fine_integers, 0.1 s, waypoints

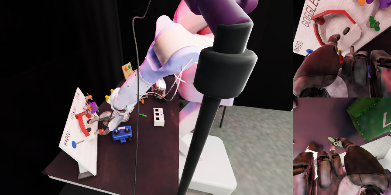R 256 -8 57, 9 8 -99, 17 -98 -6, 13, tips -47 -78 196, -45 -99 196, -28 -75 101, -8 -76 93, 11 -84 84. L 564 394 116, 97 6 -25, -24 -11 -96, 55, tips -54 63 198, -52 129 197, -28 79 96, -7 80 91, 13 87 82. Camera 236 816 597, 12 -82 -55, -99 -15 0
25552,-815,5681,-30590,-2638,-1521,1290,-4709,-7832,19563,-4488,-9880,19593,-2816,-7451,10087,-842,-7605,9284,1127,-8390,8368,56406,39378,11576,-15070,12798,-10976,5526,-5392,6301,19760,-5232,12920,19727,-2767,7877,9630,-684,8017,9073,1252,8658,8219

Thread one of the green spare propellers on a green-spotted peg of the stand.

26357,-1207,6663,-30302,-976,-461,555,-4748,-7762,19597,-4489,-9880,19593,-2813,-7448,10091,-843,-7606,9283,1127,-8390,8368,55307,39022,11762,-15118,12795,-10992,5822,-5370,6352,19756,-5206,12855,19720,-2767,7877,9629,-684,8017,9073,1251,8660,8217
